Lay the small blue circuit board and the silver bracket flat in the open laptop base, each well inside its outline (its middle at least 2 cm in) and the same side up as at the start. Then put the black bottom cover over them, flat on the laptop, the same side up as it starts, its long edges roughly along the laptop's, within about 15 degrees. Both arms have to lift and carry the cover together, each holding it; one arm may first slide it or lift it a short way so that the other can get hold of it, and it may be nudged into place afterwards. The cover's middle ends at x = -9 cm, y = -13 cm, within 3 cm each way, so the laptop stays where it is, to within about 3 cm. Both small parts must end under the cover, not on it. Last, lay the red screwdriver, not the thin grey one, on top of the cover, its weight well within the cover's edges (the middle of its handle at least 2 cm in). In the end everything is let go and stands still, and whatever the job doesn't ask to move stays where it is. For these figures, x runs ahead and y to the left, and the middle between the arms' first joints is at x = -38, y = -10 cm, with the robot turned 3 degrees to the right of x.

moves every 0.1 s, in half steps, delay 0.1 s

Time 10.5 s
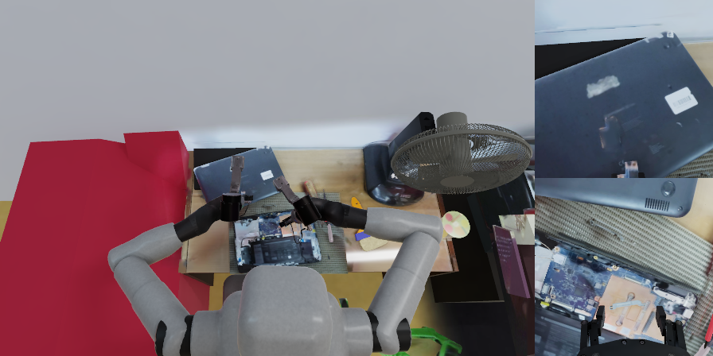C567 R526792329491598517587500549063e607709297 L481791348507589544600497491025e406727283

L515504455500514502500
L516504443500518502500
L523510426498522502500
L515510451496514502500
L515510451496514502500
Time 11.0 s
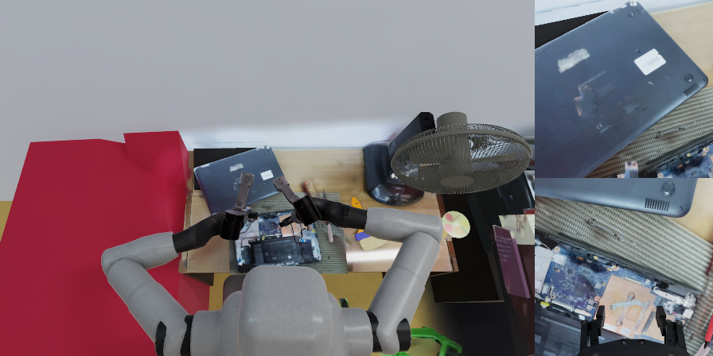C567 R526792329491598517587500549063e607709297 L485792335511590542597498477025e403725281

L518512439498518502500e492490499
L520516433498520502500e492490499
L513518453498514502500
L512524463498510502500
L507520478498506500500
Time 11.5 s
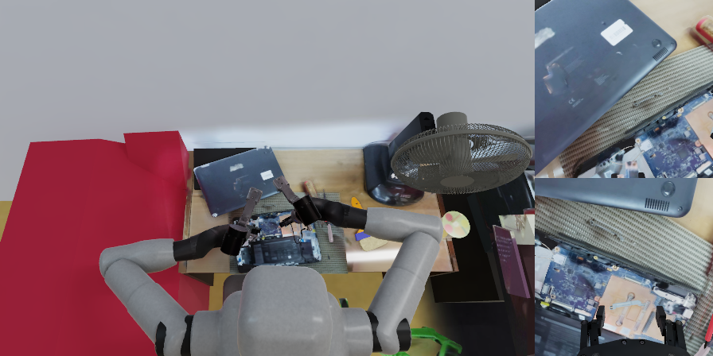C567 R526792329491598517587500549063e607709297 L488795324514590540594500466025e402724280

L507518486
L502520496
L500518496e502494508
L502508498e503490510
L502500502500502500517
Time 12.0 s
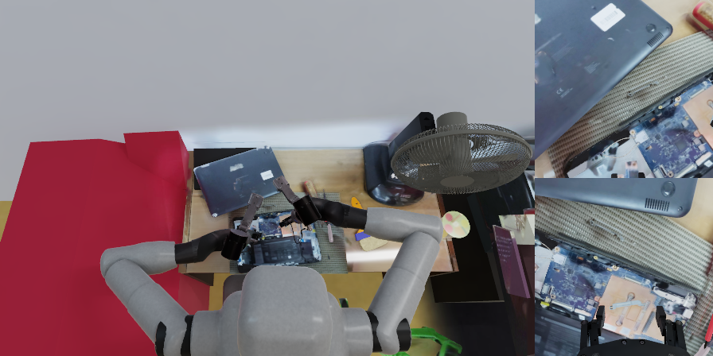C567 R526792329491598517587500549063e607709297 L489799321515591539593500464025e402725280

L502498502500502500517
L500496500500500502513
L498496500
L504488500
L504480502e499480510
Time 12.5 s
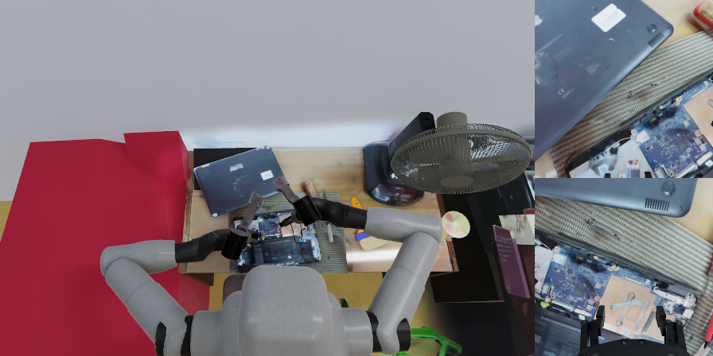C567 R526792329491598517587500549063e607709297 L489798321515591539593500464042e402723281

L504470508e497474514
L501464512
L501476510
L500490506
hold
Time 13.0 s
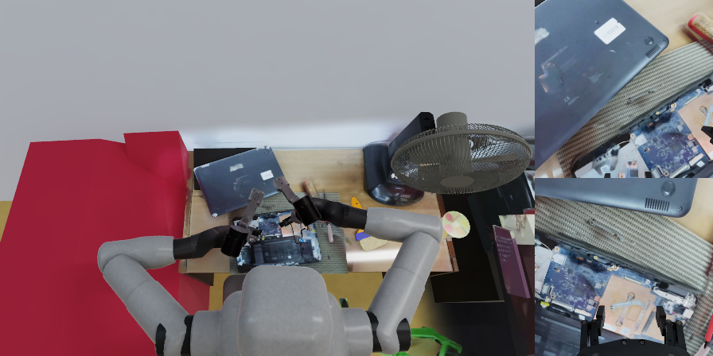C567 R526792329491598517587500549063e607709297 L489793323515591539593500464042e400719281

hold
R497496520499504510494 L479498511495494490494
R497494540499506520494 L459496523491488481494
R502492560499510524488 L438496534489482477495
R502492560498510526488 L432496536488480475500
R502490564498510528488 L428498539488478475500
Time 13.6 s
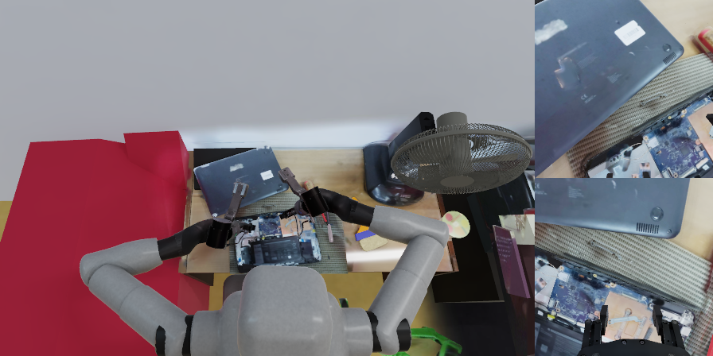C567 R525790339475595516588516546050e610710294 L480791327528590534594481474035e393714273

R502492562498510528488 L430498534486480475500
R502492564498510528489e509522483 L430500534484480475500
R502492562498510528493e505524488 L428500537487478477500
R500494562496510528500 L430502536487478477500
R502496562498510528500 L430502532486480475500
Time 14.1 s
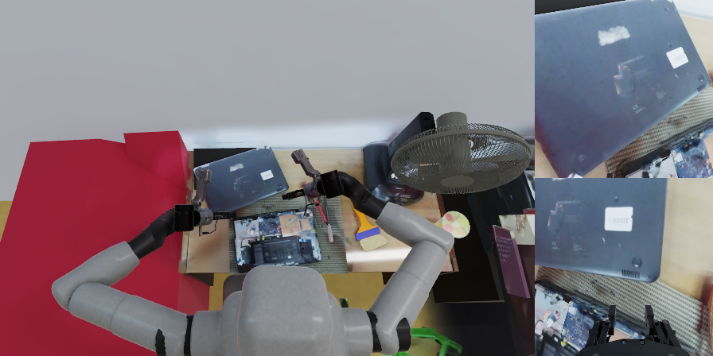C567 R524788354452586517583539539035e612714291 L465790335544585528590456494035e386708262

R500498564498510528500 L430504534486480475500
R500500562498510528500 L430508534486480475500
R498502558498510526500 L436510532487482477500
R499504548497508522500 L441512526489484483500
R498506540499506518500 L455510521491486485500e504516498
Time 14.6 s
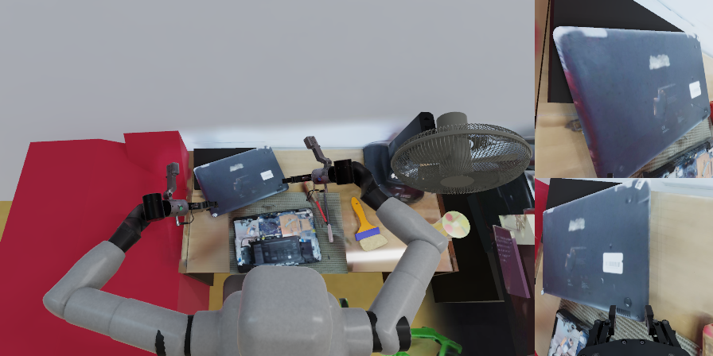C567 R523787369433572520574560532035e610717292 L450791343558577527577438512035e384707259

R501504524500504508500 L479508511494492492500e504516500
R499504518498502506500 L485510509496494492500
R497502518499502510500 L487508509495496490500
R499504520500504508500e486516503 L479510509496494492500
R499504516500504506500 L486508507496496492500
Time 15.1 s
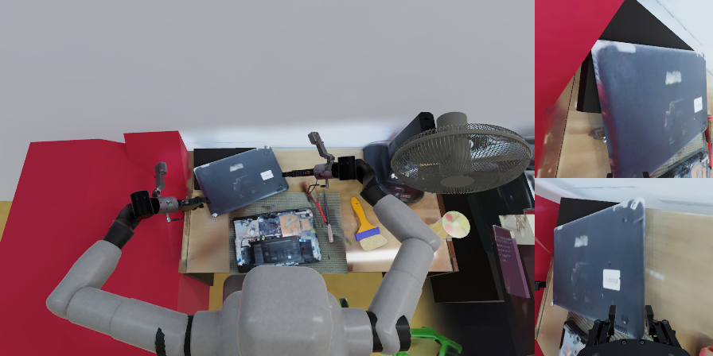C567 R524788374429567522570565530035e606719294 L444792346562573528571432520035e385710259

R495502512499502508500 L488508505496496494500
R499504514499502508500 L488506507496496494500
R499504514498502506500 L488506507496496494500
R499504512500502506500 L488506507498496494500
R499502508 L494504502
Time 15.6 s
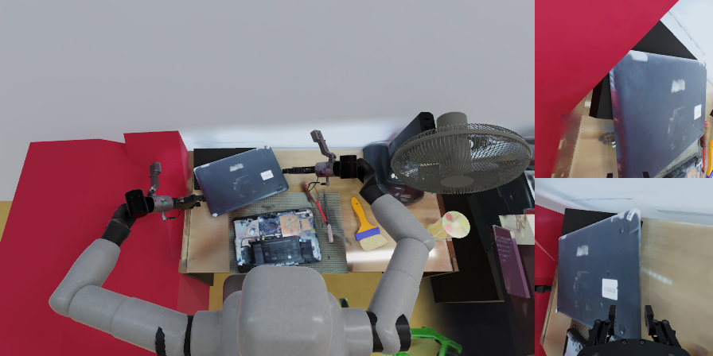C567 R523788378425562522566570528035e604721294 L441793348565571528567429524035e386711260

R500502504 L498504500
hold
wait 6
R498520498 L512518503
R496542496 L522536505
R485542487 L530536506
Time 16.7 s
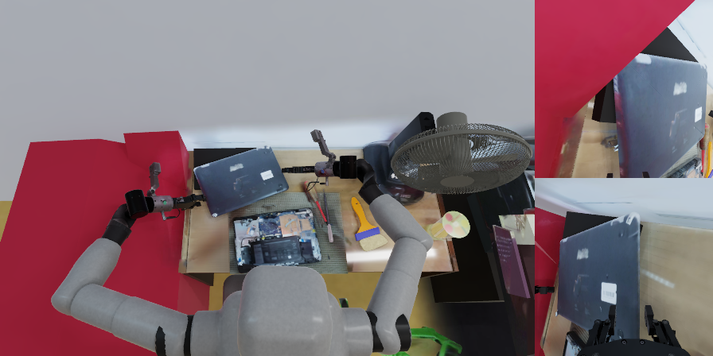C567 R523790378424561523565570529035e603722295 L442796349565570528566429524035e386712261

R475528486 L529526508
R473512488 L525512508
R477506489 L518504507
R488502495500500500494 L510502503500500500494
R494500496500500500494 L506500502500500500494
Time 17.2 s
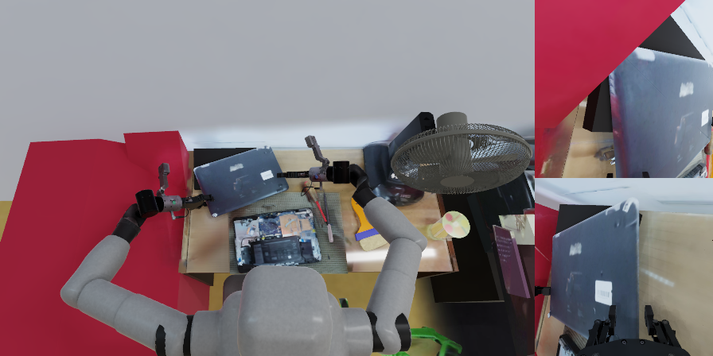C567 R518796376425562523566570528034e601725295 L448800350565571528566429524034e389715264

R498500498498500500488 L502500502500500500488
R500500500498500500488 L500498502500500500488
R500500500500500500488 L500498502500500500488
R498498500500500502488 L502498502500500500488
R498498500500500500494 L502496502500500500494
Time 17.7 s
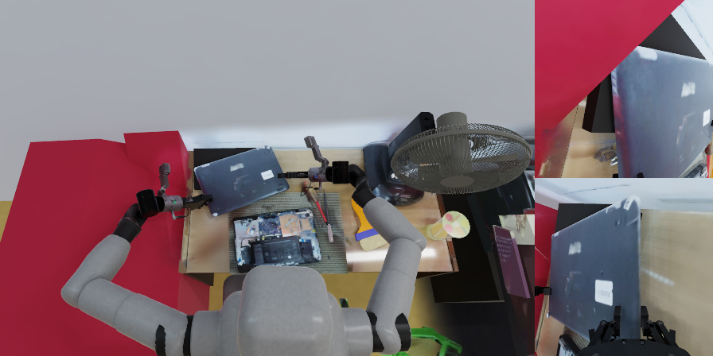C567 R518796376425562522566570528023e600725295 L448800350565571527566429525022e389716265

R498498500500500500494 L502496502500500500494
R498492498500500500494 L502492500500500500494
R498486498500500500504 L502486500502500500504
R498478498 L502478500e495502488
R498472498 L502472500e495500486
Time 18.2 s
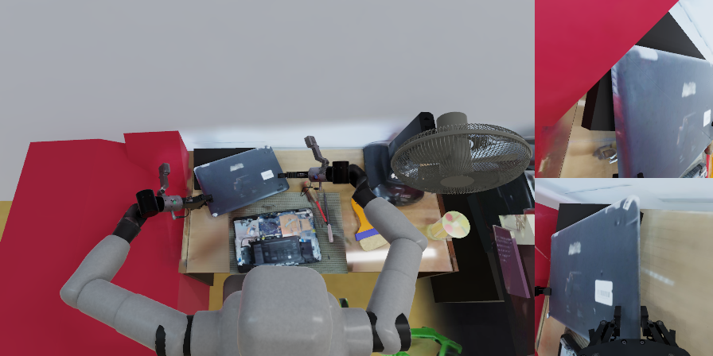C567 R518795375425562523566570528023e601725294 L448799350565571527567430525022e388715264

R498466496 L504466496
R498460494 L504460496
R498472498 L502472500
R498486500 L502486502
R498496500 L502494500
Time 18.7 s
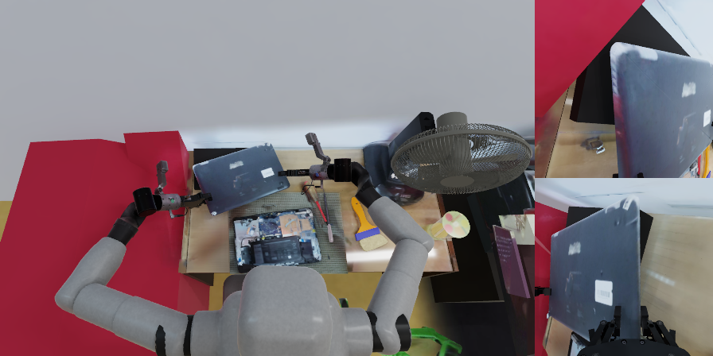C567 R518788375425562523566569528023e604723293 L448793349565571528567430525022e387714261

R498496500 L502494500
R498496500e500508496 L502494502
R498496500e500508496 L502494502
hold
hold
hold
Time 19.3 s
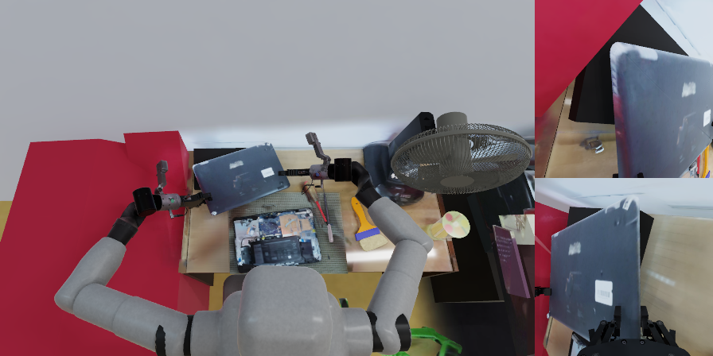C567 R518788375425562523566570528023e605723292 L448793349565571528567429524022e387713261

R510500471500502502500 L511498479500504500500
R525502444500506502500 L521500459500506500500
R521504455 L520504465
R519504453498502500500 L520506463498504498500
R524502442500504500500 L523504456500506498500
R532504430500506500500 L529504446500508500500
